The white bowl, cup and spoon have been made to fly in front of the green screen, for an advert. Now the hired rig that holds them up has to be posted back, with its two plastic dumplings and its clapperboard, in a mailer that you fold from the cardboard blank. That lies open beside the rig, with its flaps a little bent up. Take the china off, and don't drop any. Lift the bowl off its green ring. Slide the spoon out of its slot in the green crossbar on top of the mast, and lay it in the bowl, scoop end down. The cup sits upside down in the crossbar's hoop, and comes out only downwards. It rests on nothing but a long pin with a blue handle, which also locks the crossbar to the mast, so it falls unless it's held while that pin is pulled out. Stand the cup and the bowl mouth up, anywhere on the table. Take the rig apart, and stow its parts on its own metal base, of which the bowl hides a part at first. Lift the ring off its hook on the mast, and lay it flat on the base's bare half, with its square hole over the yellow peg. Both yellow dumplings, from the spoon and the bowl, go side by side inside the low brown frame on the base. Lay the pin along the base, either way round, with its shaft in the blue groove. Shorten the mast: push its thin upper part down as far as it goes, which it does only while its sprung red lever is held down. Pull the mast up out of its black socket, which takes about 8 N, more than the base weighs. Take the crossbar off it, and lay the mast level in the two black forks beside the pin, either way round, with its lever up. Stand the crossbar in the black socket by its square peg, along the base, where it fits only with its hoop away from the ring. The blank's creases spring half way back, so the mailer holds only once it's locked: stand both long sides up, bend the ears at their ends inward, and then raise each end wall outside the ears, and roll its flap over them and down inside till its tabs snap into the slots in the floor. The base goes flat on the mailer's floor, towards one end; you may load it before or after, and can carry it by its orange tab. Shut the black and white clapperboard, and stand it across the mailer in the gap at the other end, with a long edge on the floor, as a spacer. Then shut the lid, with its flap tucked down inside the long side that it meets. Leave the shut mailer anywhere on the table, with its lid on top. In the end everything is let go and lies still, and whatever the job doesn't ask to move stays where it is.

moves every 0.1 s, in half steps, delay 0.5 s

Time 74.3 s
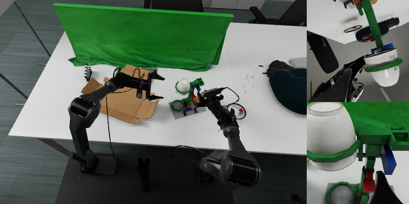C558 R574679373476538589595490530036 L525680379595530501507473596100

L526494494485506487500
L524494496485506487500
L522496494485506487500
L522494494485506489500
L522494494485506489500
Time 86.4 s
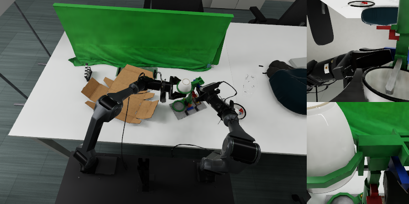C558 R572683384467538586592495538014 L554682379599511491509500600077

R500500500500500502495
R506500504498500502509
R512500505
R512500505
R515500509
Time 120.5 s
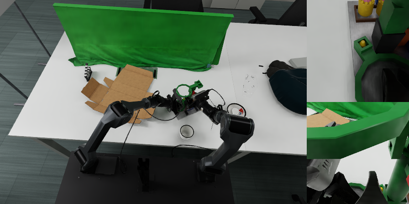C558 R565706387456536582588500547052 L555730381573564524533498406012

L502484502
L502488500
L500494500
hold
hold
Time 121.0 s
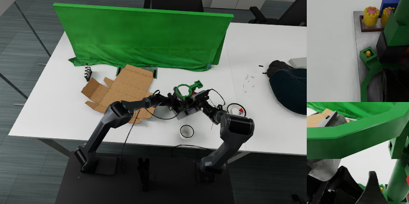C558 R565706387456536582588500547052 L557726383574561527535499406012

hold
hold
R500500500500500500460 L502510498
R500500500500500500460 L504518496
R500500500500500498463 L504526494
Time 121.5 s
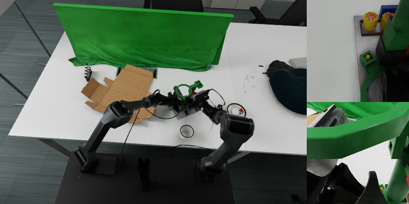C558 R565706387456536582588500547052 L557725383575560528535500406012

R498500500500498498477 L504536494
R498500500500498498477 L495556490496498506500
R498500500500498498477 L487572487493498511500
L487564489493500511500
L485562489493500511500
L485558489493500511500
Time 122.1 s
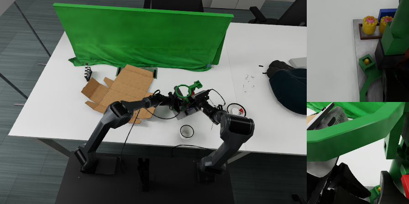C558 R565706387456536582588500547024 L558724383576558529535501406012

L483562489493500511500
L483562489493500511500
L483568487493502513500
L481572485493502513500
L479578485493502513500
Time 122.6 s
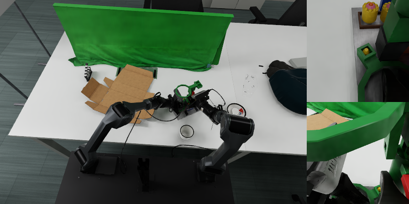C558 R565706387456536582588500547024 L557730382574561528535500406012

L477582486491502515500
L477588484489500515500
L475594482489500517500
L475592484491500517500
L475592482491502517500
L475592482489502517500
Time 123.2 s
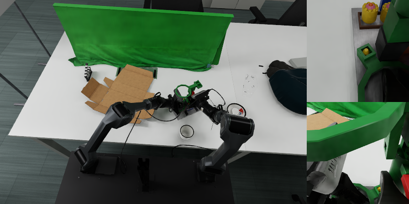C558 R565706387456537582588499547024 L558730382574561528535501406012

L475592482489502517500
L475590482489500517500
L475590482491500517500
L475590484491502517500
L475592482491502517500
R500490500 L475592482491502517500
R500480500 L475590482491502517500
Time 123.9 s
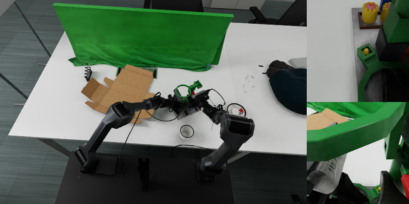C558 R565706387456537582588499547024 L558730382574561528536500407012

R500472500 L475592482491502517500
R500464500 L475592482489502517500
R498454500 L475592484489502517500
R496442502506500506490 L473590484489500515500
R494428504509500507490 L473590486491500517500
R493416509513498509490 L471592488491500517500
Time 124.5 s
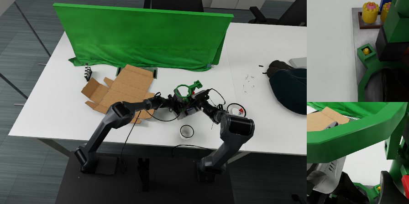C558 R565705387457539581588499548024 L558730382574561528535500406012

R489418513515498509490 L469592490491498517500
R487418517519498511490 L468592494491498517500
R485420517523496512490 L466592496491498517500
R485420519525496512490 L464592499493498517500
R483420519525496512490 L464592499493496519500
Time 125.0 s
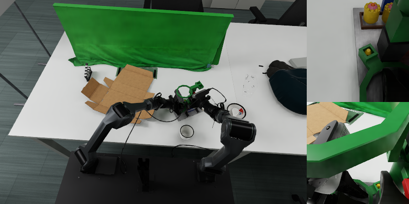C558 R566705384459547578589499546024 L559730380575561526534499406012

R483420519525496512490 L464592499491496519500
R483424519523496512490 L462594499491496519500
R489456513513496509490 L466592494491498517500
R500512500 L469586490493500517500
R507546491486504497490 L469586490491500517500
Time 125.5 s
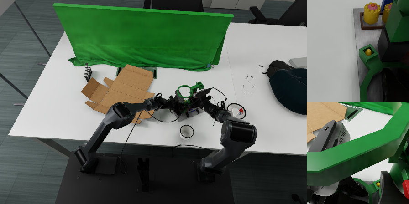C558 R567705384460548578589500546024 L560729379575560526533499406012

R507548491486504495490 L469586490491500517500
R508544493488504495490 L469586490491498515500
R508532495490502497490 L469586490491500517500
R504518498 L469586490491500517500
R500506498 L469586490491500517500
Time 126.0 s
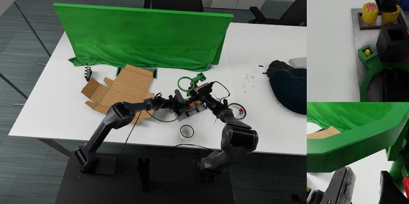C558 R564688388454531583587498549024 L559730380575561527534500406012

L469586490491500517500
L469588490491500517500
L469586490491500517500
L477560492495500512500
L487534491496498506500
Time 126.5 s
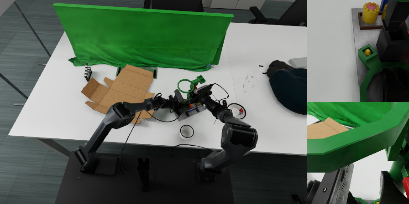C558 R565694387456537582588500547024 L559730380575561527535499406012

L495510492500498502500
L503488492502498500500
L500472494
L498454494
L475430484
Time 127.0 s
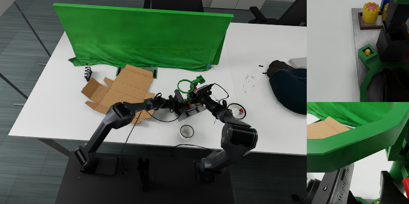C558 R565694387456537582588499548024 L559730380575561527535499406012

L454406473
L438406476504496498540
L431416485504494500540
L450442495504494500540
L447458512506486506540
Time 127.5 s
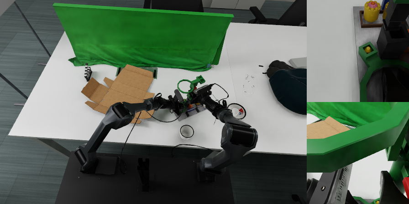C558 R565694387456537582588499548024 L557728380572563528536500407012

L438466526511480507540
L431462539515474507524
L431456547518472505508
L441444546522474496500
L449436542526476492500
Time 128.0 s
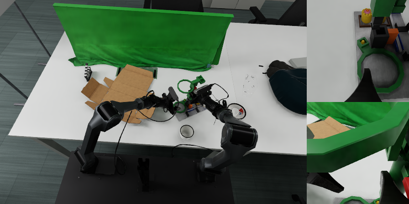C558 R565694387456537582588499548024 L545716375570564531539502408076

L460426533525482486500
L468422526525488482500
L477424518523492480500
L488436507517500479500
L496434496516504477500
